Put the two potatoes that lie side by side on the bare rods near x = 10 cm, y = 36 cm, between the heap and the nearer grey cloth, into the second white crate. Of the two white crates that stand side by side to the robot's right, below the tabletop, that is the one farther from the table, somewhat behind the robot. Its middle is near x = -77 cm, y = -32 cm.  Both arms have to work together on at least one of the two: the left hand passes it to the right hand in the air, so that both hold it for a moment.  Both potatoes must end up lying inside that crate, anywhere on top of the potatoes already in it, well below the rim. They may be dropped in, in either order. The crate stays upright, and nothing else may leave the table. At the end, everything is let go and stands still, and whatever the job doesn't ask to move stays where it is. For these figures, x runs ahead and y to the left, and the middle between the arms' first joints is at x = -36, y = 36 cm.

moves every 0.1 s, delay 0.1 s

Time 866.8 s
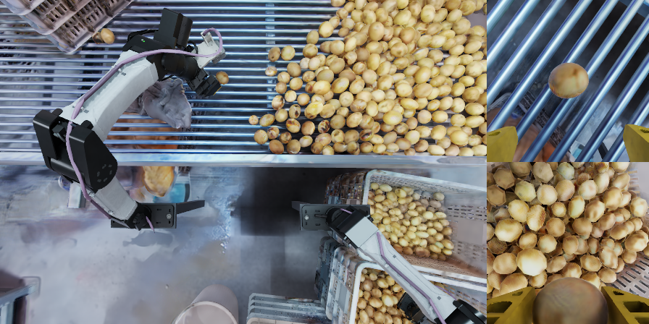C582 R644751138540589478572454447046 L462669334536590524558498419075

R501494485496500498540
R500495486496500499540
R500495487497500499535
R499496488
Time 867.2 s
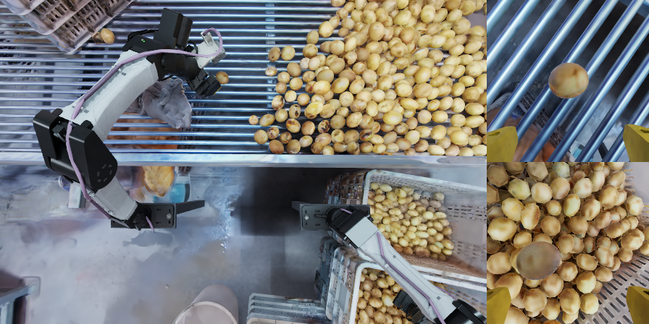C582 R644751137541588477571453448084 L462669334536590524558498419075

R499497490
R498499494
hold
hold
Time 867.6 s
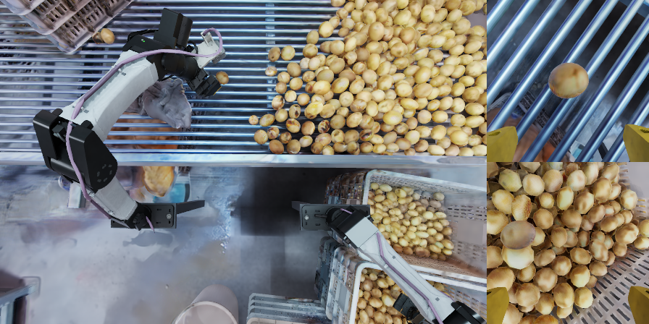C582 R644750134542587474571451449085 L462669334536590524558498419075

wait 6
R503491501 L502505502
R506482502499499499500 L505509505
R513458505498497497500 L511517508
R518434507497496495500 L515525511
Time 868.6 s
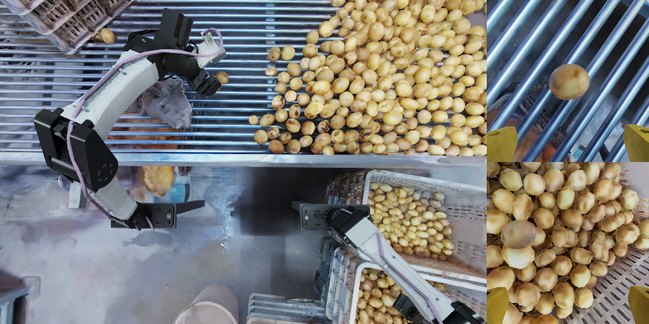C582 R644750134542587475571452449085 L462671335536590524558498418075

R526410511496493492500 L517529512
R535397513494491489500 L517529513
R533399525496490488500 L514525513
R527409537498489490500 L513522512502498499500
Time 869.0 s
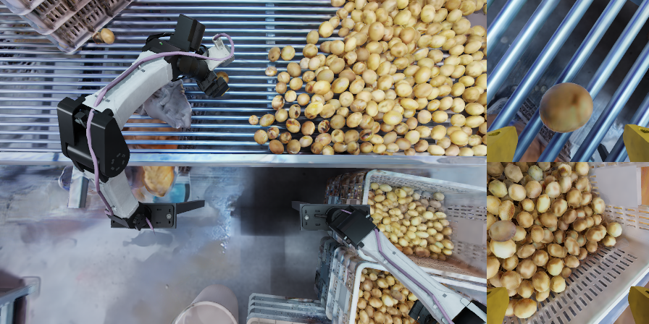C582 R649727137548584473570445455085 L467680338536591521556497417075

R520420549501488492500 L509516510502497499500
R517425555502487492500 L507512508502497500500
R515427561502486492500 L503507506
R513428565502485492500 L501504505
